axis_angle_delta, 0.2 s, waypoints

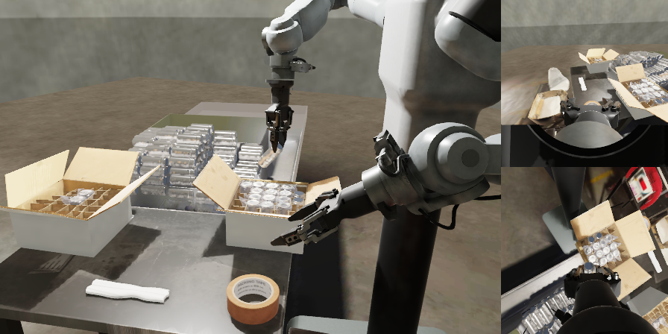R 337 -135 198, 1 16 -99, 49 86 15, 32. L 300 328 206, 79 -23 -56, -29 -96 -1, 89. Camera 283 920 553, 12 -92 -36, -99 -12 0

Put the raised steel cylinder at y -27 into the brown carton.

right position: -0.3 2.8 0.3; rotation: 0.43 0.82 -0.38 5.2; gripper: 0.0
